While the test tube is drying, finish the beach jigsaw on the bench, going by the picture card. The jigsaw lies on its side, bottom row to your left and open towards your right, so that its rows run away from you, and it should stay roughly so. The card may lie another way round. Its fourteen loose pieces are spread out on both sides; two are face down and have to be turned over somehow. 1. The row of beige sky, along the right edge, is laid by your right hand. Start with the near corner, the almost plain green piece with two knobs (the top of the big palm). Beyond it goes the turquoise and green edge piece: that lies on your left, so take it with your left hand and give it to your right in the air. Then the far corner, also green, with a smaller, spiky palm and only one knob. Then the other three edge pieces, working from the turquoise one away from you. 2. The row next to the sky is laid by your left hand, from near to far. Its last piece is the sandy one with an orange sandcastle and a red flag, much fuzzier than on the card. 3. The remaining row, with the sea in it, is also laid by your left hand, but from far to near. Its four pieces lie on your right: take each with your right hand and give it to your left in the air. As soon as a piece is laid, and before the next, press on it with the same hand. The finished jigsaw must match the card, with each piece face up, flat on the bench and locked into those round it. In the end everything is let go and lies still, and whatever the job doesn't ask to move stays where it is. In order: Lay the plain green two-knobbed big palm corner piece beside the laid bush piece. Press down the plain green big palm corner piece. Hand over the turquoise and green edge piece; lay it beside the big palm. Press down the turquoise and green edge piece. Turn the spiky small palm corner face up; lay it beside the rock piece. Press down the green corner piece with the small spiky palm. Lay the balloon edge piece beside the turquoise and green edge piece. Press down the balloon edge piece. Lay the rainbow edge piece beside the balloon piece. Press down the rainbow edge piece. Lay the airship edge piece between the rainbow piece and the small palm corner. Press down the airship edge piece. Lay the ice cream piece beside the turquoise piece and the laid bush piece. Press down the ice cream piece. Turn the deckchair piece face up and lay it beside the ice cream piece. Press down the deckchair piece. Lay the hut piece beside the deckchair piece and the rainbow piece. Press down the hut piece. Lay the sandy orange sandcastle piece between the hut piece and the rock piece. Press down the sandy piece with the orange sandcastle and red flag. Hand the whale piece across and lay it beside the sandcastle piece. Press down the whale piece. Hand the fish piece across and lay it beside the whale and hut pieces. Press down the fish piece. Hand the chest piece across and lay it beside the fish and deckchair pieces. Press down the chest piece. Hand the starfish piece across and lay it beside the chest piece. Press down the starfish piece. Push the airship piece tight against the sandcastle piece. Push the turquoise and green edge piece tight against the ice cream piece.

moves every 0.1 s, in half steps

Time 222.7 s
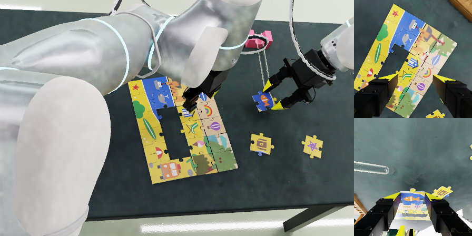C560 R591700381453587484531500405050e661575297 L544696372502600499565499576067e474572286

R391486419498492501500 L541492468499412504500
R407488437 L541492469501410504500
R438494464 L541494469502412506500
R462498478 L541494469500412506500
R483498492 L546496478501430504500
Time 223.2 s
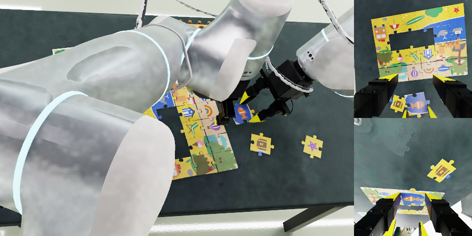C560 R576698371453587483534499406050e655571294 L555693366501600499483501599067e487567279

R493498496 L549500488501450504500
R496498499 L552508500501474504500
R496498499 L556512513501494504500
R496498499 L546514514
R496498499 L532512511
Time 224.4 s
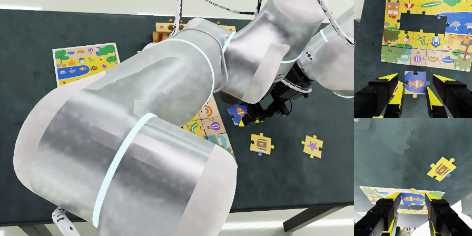C560 R575698370453587483534499406050e655571294 L568694368500600500466500594067e499571278

hold
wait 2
L500510500499500498496
L500516500
L499520498
L501520498
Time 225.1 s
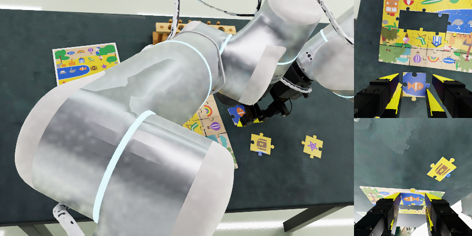C560 R575698370453587483534499406050e655571294 L567696368501600500466500594064e499572280

L503514497499500498500
L501512498
L499512498
L499512498
L501510498
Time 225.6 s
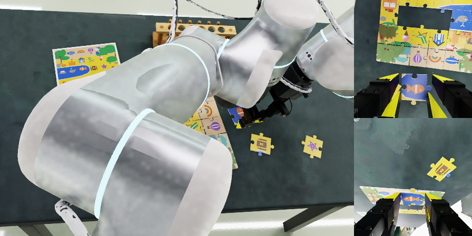C560 R575698370453587483534499406050e655571294 L568699368501600500465501594064e499573281

L501508498
L501504498
hold
hold
hold
L502500499500502500480
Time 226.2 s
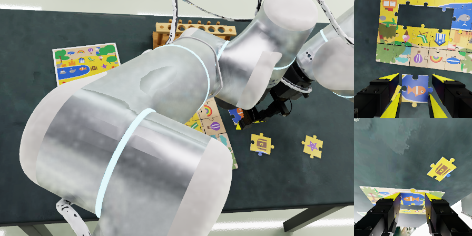C560 R575698370453587483534499406050e655571294 L568700368501600500466501594060e499574281

L502500499500502500480
L500500500500500500490
L500500500500500500494
L500500500502500499494
L500500500500500500494
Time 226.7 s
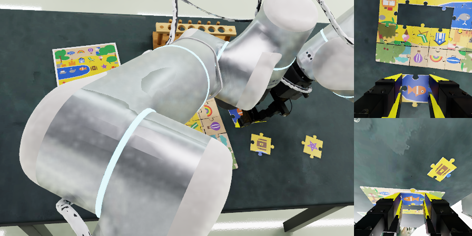C560 R575698370453587483533499406050e655571294 L568700368502600500466501594051e499574281

L500500500500500500504
hold
hold
hold
R500500500500500500516
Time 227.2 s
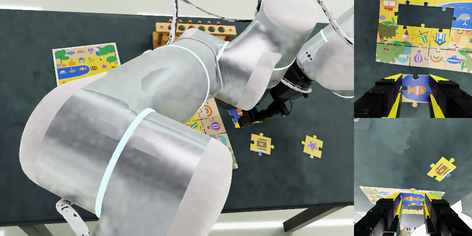C560 R575698370453587483533499406053e655571294 L568700368502600500466501594051e499574281

R500500500500500500516
R500500500500500500511
hold
hold
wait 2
R514498504 L498500499
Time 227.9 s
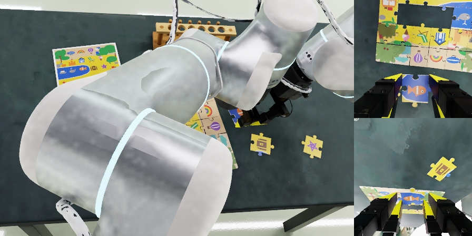C560 R575698370453586482534499406065e655571294 L568700368502600500466500594051e499574281

R527494509 L496500499
R550498500502512499500 L468504503501502502500
R570502490503526497500 L440504509501504502500
R573530444499548498500 L400512514500506500500
R563548409499564498500 L371518521500506500500
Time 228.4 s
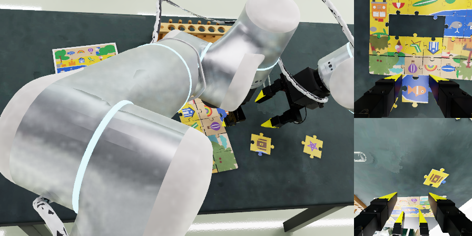C560 R587700369451587499506502400065e661567288 L557702369501600501472499596051e494572282

R548562391494552500500 L370530517498502501500
R531560404494536502500 L384536515498502501500
R517536449498520501500 L419532507
R506520469498506499500 L445526503
R500506494 L471514502
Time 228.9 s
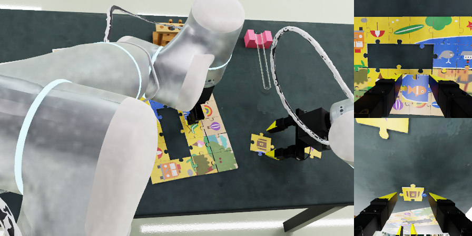C560 R593709354451587509482501402065e661565285 L536708372500600501474500597051e483572284

R499504496 L488506501
R499502498 L496500501
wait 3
L488500501501502502500
L479502500
L458504498
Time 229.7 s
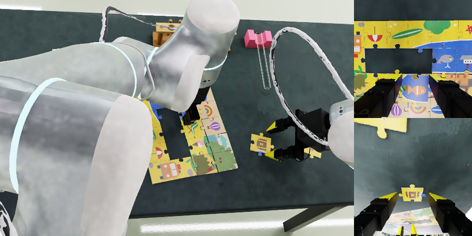C560 R593709354451587509482500402065e661565286 L533709372500600501475499597051e481571285

L441506496
L432508497
L437510497
L458510498
L474512497
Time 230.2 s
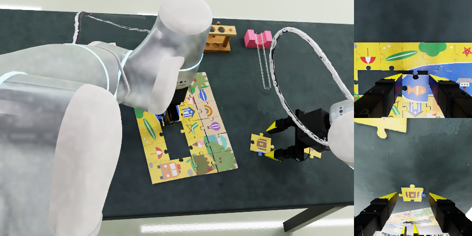C560 R593709354451587509482500402065e661565286 L521711371500600501475499597051e475570284

L489510499
L496508499
L498504499
hold
hold
hold
hold
L501502498
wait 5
L502500499500500500514
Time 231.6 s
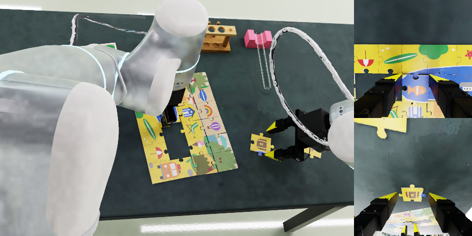C560 R593709354451587509482500402065e661565286 L520712371500600501475499597052e474571285

hold
L502500499500500500496
L500500500500500500488
L500500500500500500493
hold
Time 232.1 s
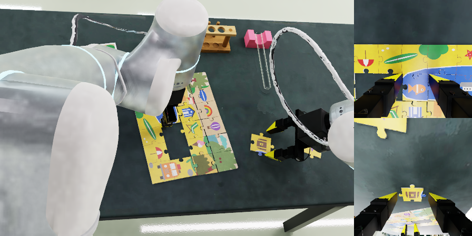C560 R593709354451587509482500402065e661565286 L520712371500600501475499597052e474571285

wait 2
L500496500500500500506
L500490500500500500506
L500492500
L501494502
L499494502
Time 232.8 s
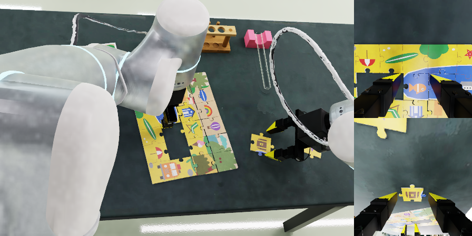C560 R593709354451587509482500402065e661565286 L521712371500600500475499597056e475570285

L499496502
L499496502
L499496502
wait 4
L509500502500500500460
L516500506498500501460
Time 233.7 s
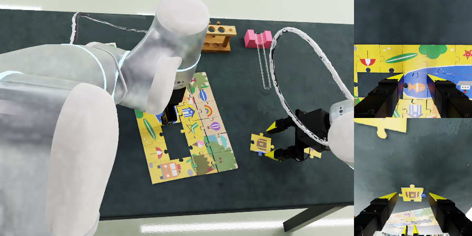C560 R593709354451587509482500402065e661565286 L521711371500600500475500597033e475570284

L530500510498500501473
L541504511500500500492
L533508505
L520512498
L509512495
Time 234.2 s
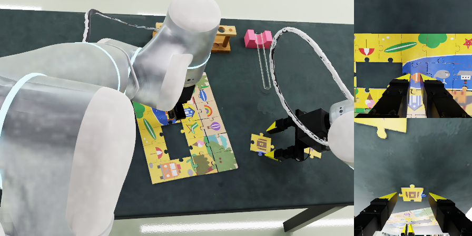C560 R593709354451587509482500402065e661565286 L526711373499600500474500597016e478572286

L505512494
L502512493
L502514491
L500514494
L500514494
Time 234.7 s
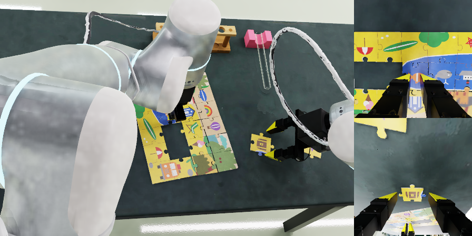C560 R593709354451587509482500402065e661565286 L526712373500600501474499597016e478572286

L500512494
L500512494
L500510494
L500510494
L500512494
L500512494
L500510494
L500510494
L500512494
L500510494
L501506496
L503504497
L503504495
L502504493
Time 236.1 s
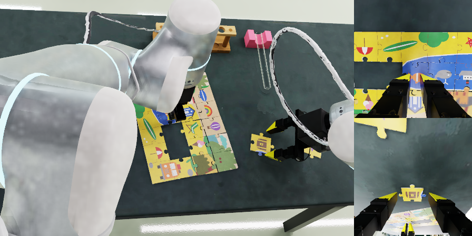C560 R593709354451587509482500402066e661565286 L526712373500600500474499597016e478572286

L504496499
L505488503
L506488505500500500540
L504490505502500499540
L502496501500500500526
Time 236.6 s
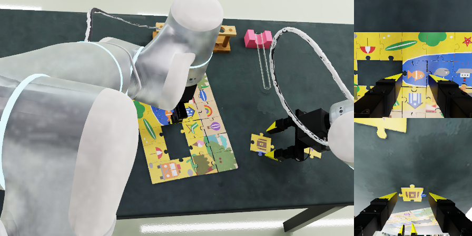C560 R593709354451587509482500402066e661565286 L527711373499600500474500597052e479572285

L500498500500500500506
hold
hold
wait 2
L499502498499500498461
L501502498499500498461
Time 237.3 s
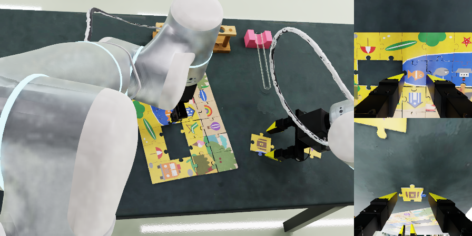C560 R593709354451587509482500402066e661565286 L527710373500600500474500597032e479572285

L501506496500500500475
L500508494500500500494
L500510492
L500512492
L498512494
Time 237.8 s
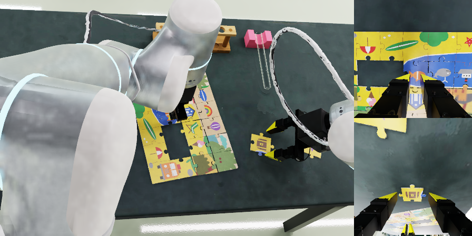C560 R593709354451587509482500402066e661565286 L527711372500600501474499597017e478572285

L498514494
L498514494
L500514492
L500514494
L500514494
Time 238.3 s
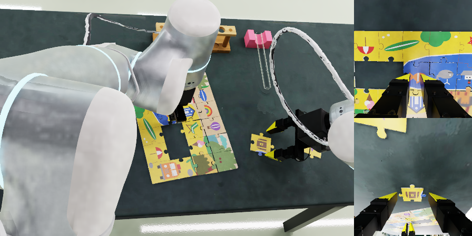C560 R593709354451587509482500402066e661565286 L527713372500600501474499597017e478572286

L500512494
L498510492
L498510492
L498510494
L500510494
L498510494
L498510494
L498510494
L498510494
L498510494
L500508494
L501504496
L499504496
L499504496
L501504496
L501504496
L501504498
L501504498
L501504498
L499504498
L499504498
L499504498
L498504499
L498504499
L498504499
L498504499
L498504499
L498504499
L498504499
L498504499
L498504499
L498504499
L496504499
L496504499
L496504499
L494504500
L494504500
L494504500
L496504499
L496504499
L496504499
L496504499
L496504499
L496504499
L494504500
L494504500
L494504500
L492504500
L492504500
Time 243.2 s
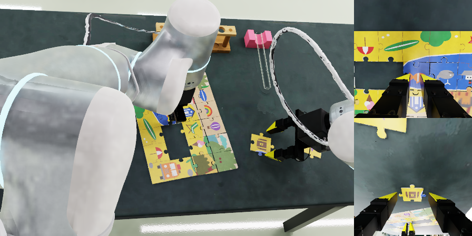C560 R593709354451587509482500402066e661565286 L526713372500600500475500597017e478572286

L494504500
L494504500
L494504500
L494504500
L492504500
L492504500
L494504500
L492504500
L492504500
L492504500
L490504501
L490504501
L492504500
L492504500
L492504500
L492504500
L492504500
L492504500
L492504500
L493496504
L494488508
L494486508500500500539
L496488509502500499539
L498490509502500499525
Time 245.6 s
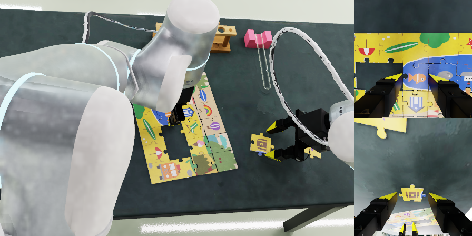C560 R593709354451587509482500402066e661565286 L526712372500600499475501597052e478572286

L498492507502500499506
L498492507
L500492506
L500492506
L499494504
L499496504
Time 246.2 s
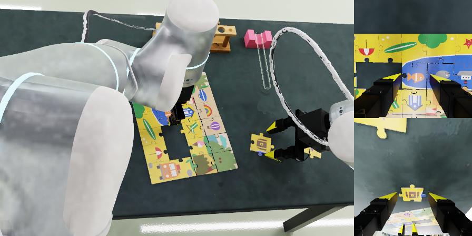C560 R593709354451587509482500402066e661565286 L525711373500600500475500597055e478572286

hold
hold
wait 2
L499500498500500500461
L499500498500500500461
L497500497500500500475
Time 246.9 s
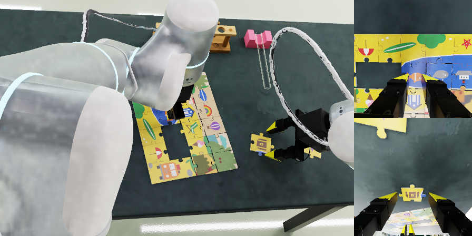C560 R593709354451587509482500402066e661565286 L525711373500600500475500597020e478572285

L496502495498500501494
L496506493
L498510494
L498512494
L498512492
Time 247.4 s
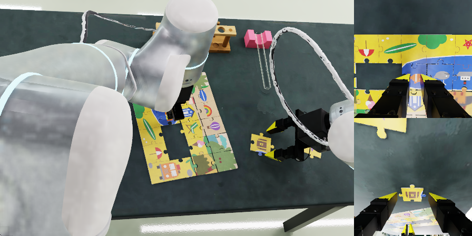C560 R593709354451587509482500402066e661565286 L525711373500600500475500597017e477572285

L498514492
L498514492
L498512494
L498510494
L499508496
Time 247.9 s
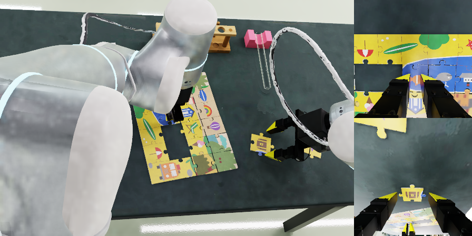C560 R593709354451587509482500402066e661565286 L525712372500600500475500597017e477572286

L499506496
L499506496
L499506496
L499504496
L499504496
L499504498
L499504498
R498506501498500501488 L501496502
R499512502499500502488 L502490506
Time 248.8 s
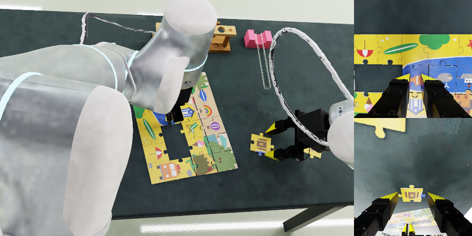C560 R592710354451587509483500402058e661565286 L525713372500600499475500597017e477572286

R499512504501502502493 L502488508
R501508504 L504484507
R498506501 L503482503
R498504501 L503478503
R500504500 L501478504
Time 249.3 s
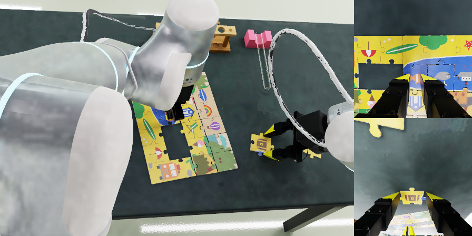C560 R592711354451586509482500402055e661566288 L525711372499600499475501597017e478571285

R501504502 L502478506
L501482504
L502482506
L501482504
L501482504
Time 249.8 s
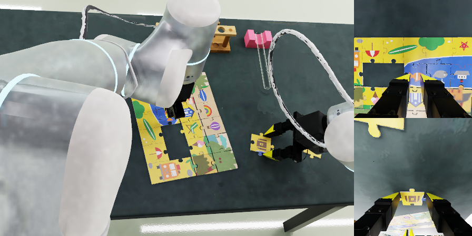C560 R593712354451586509482500402055e661567288 L525709372499600499475501597017e477570284

L501482504
L501484504
L501484504
R500502500 L501484504
L501482504
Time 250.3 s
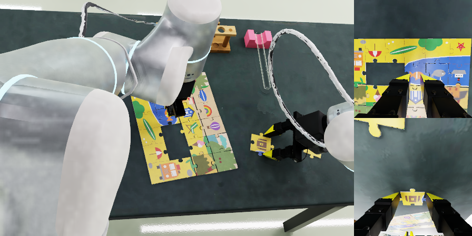C560 R592712354451586509482500402055e661567288 L525706372499600499475501597017e477569283

L502482506
L502482506
L502482506
L501486504
L501488504
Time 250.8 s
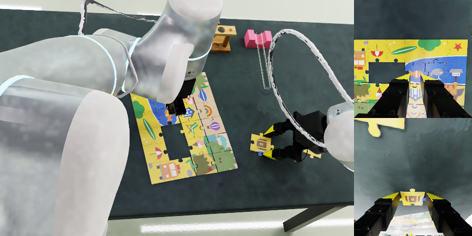C560 R592712354450586509482500402055e661567288 L525705372499600499475501597017e477568282

L501490504
L501492504
L501492504
L501494504
L499496502
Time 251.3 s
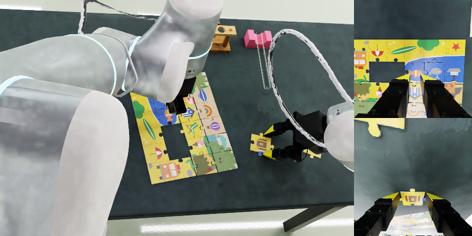C560 R592712354450586509482500402054e661567288 L525704373500600499475501597017e477568282

hold
hold
hold
hold
R500500500500500500489
R500502500500500500489
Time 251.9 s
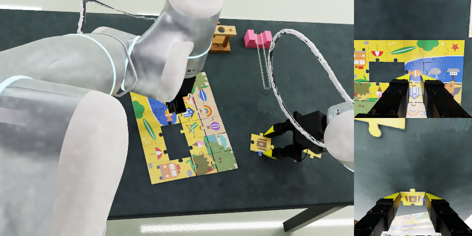C560 R592712354450586509481500402050e661567288 L525704373500600500475500597017e477568282

R500500500500500500493
R499500498500500500494
R500500500500500500494
R500500500500500500504
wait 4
R499492504 L518494489
R496484507 L534490480500504500500
R498472507 L573476458502512499500
R498462507 L603468439502516499500
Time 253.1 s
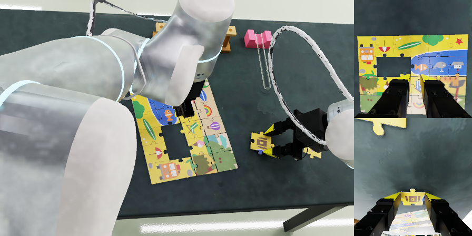C560 R592709355451587509481499402050e661566287 L532701368500600500478500597017e479566279

R487456506502488499500 L627460426500520500540
R474456503502478499500 L632460423500522500540
R448448509502470501500 L624468439502518499536
R427444508502462501500 L613480451502512499517
R431456512505474503500 L593494475500508500507
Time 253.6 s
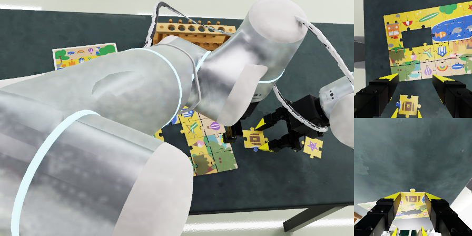C560 R582700354450587496504498400050e660563283 L559693354501600500490500599066e489563273

R441474511505488503500 L576504491
R468492499501494502500 L552508502
R487498498 L531510499
R497498503 L516508498
L508504498
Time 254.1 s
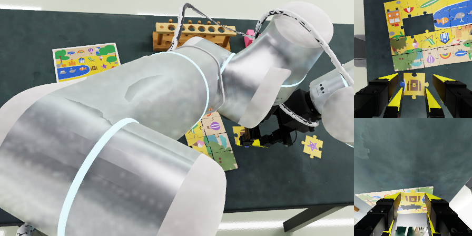C560 R576698354450586495508499400050e658563284 L568694354500600500491500600067e495565274

L506502498
L506502498
L504502499
L503502497
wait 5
L502508499501500502495
L502514499501500502495
L502518499
